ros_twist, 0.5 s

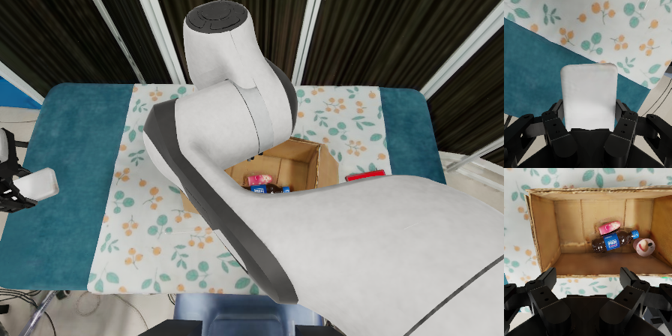R 499 49 296, -5 4 -100, -17 -98 -3, 85. L 414 516 242, -1 0 -100, -90 -43 0, 66. Camera 256 -13 839, 36 2 -93, 4 -100 -1

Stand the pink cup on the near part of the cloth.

right_twist: {linear: {x: -0.013, y: -0.058, z: -0.003}, angular: {x: -0.04, y: 0.02, z: 0.01}}
right_gripper: {position: 0.085}
left_twist: {linear: {x: 0.000, y: 0.000, z: 0.000}, angular: {x: 0.00, y: 0.00, z: 0.00}}
left_gripper: {position: 0.026}
